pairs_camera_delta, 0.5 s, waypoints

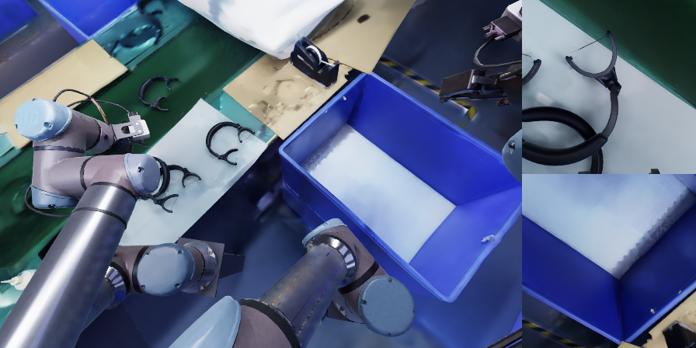R 370 -136 406, 15 -14 98, -98 -13 13, 87. L -366 -68 706, 7 9 99, 12 -99 8, 41. Camera 798, -8 -34 -94

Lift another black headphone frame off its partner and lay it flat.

L: position x=+1 y=+16 z=+4 rotation rx=+0.5 ry=-0.1 rz=-0.2
